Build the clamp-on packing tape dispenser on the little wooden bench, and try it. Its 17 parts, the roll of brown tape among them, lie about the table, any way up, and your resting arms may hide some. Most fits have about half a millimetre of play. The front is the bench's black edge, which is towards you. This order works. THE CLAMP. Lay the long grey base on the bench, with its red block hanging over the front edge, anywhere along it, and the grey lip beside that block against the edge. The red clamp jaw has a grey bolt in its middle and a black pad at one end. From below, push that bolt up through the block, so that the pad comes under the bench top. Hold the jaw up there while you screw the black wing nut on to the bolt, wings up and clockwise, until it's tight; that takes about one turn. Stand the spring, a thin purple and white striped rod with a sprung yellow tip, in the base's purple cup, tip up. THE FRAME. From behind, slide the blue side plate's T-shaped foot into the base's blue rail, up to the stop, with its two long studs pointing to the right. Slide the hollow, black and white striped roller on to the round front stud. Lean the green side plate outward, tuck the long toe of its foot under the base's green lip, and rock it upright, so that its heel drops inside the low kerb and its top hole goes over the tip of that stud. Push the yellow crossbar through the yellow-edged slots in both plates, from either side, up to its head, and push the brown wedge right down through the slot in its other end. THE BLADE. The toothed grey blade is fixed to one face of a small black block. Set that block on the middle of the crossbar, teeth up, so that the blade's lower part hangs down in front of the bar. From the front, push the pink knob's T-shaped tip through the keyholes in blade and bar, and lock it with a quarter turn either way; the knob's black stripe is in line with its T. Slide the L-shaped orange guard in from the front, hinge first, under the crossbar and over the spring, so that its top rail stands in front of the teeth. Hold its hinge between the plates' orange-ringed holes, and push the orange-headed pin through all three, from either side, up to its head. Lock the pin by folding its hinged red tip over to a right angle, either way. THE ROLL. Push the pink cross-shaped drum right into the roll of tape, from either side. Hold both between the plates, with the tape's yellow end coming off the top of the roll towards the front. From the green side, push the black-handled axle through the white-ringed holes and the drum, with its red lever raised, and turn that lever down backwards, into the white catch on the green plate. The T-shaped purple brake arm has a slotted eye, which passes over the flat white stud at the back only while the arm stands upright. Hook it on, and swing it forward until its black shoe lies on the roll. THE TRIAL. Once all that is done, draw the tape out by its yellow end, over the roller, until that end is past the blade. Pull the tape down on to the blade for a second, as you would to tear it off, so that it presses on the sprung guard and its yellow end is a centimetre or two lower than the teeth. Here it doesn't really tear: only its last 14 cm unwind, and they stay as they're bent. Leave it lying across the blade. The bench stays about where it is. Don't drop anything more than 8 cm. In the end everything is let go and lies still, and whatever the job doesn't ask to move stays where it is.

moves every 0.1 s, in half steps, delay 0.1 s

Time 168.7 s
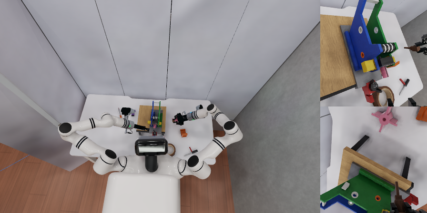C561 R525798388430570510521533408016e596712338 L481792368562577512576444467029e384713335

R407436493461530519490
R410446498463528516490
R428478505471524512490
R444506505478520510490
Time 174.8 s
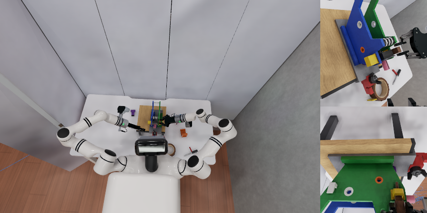C561 R506802387422561512490507401021e594717342 L471792368572569497563433460029e379724330

R556462492504494498500 L442498522502512478500
R570454488507488495500 L455498522507510482500
R578476487524462481500 L470496520507508485500
R578502482540436468500 L479496516507506488500
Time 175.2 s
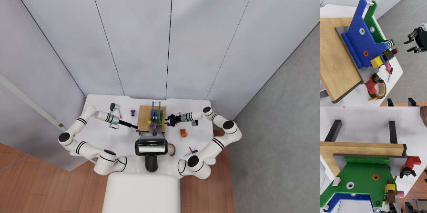C561 R519796384424565506505516401021e596712338 L460791373580560494550429451029e378733329

R566518480542428465500 L489496507504504493500
R560526478542428462500
R558534478541430461500
R558536481539432460500
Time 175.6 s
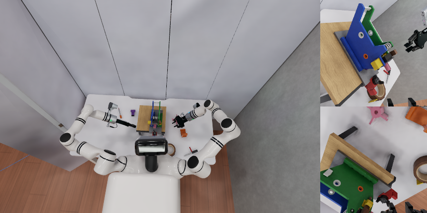C561 R535803379449586494566535433021e592707339 L459791374581558494547428449029e378735329

R564542483538434458500
R564542486536434457500
R566548487533434457500
R565554491530434458500
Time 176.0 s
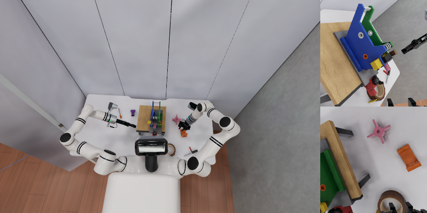C561 R547813375477597499594522475021e588702340 L459791374581558494547428449029e378735329

R554562495524444462500
R537568500517450467500
R516568503511466481500
R496566505504482493500e480542533
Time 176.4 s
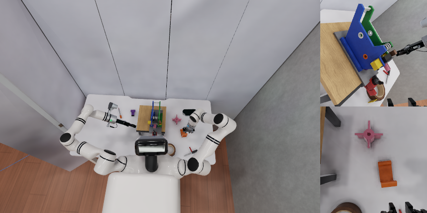C561 R558827375499600508600500509021e582703344 L459791374582558494547428449029e378735329

R495554503501494498500e492542525
R500544497
R500522497
R498506499
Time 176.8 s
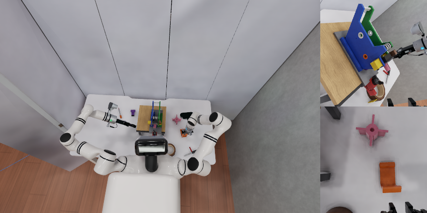C561 R557835375499600508599500512021e580708349 L459791374582558494547428449029e378735329

R502500501
hold
R502500501498500499534
R502500501498500499534
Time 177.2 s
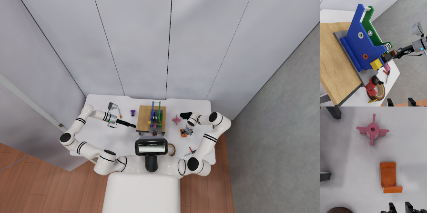C561 R557835376500600508599499512033e580709349 L459791374582558494547428449029e378735329

R500500500500500500522
R501500498500500500505
hold
hold
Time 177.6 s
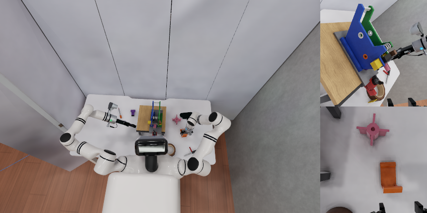C561 R557835376500600508599499512054e579710349 L459791374582558494547428449029e378735329

hold
R499518507
R500536513
R498554514
R497562516499500502500
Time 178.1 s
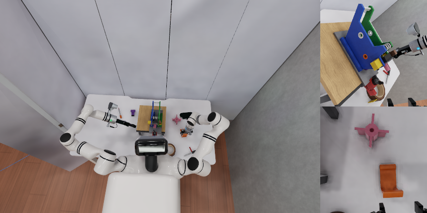C561 R557841379500600509599499511054e579714351 L459791374582558494547428449029e378735329

R496554507
R496542499
R497528500
R497520500
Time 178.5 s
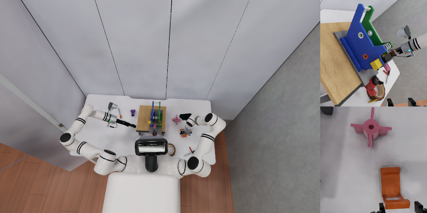C561 R557850380499600508599500511054e578721353 L459791374582558494547428449029e378735329

R497512500
R498504499
hold
hold
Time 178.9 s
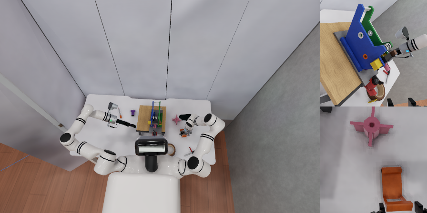C561 R557851380499600508599500511054e577723354 L459791374582558494547428449029e378735329

R499500502502498501460
R499500502502498501460
R500500500500500500460
R500500500500500500460
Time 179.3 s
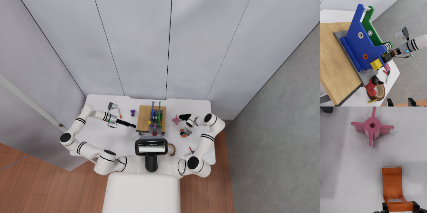C561 R557851380499600508599500512044e577723353 L459791374582558494547428449029e378735329

R500500500500500500460
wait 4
R500478500
R500454500
R492424504499504502490
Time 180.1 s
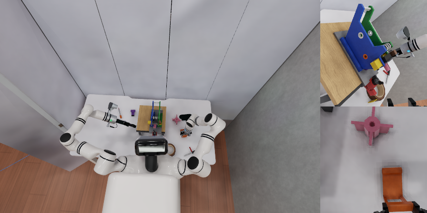C561 R557847379499600508599500512044e578719352 L459791374582558494547428449029e378735329

R483404501497508500490
R454394493492516501490
R426392485486524504490
R404404474485524506490
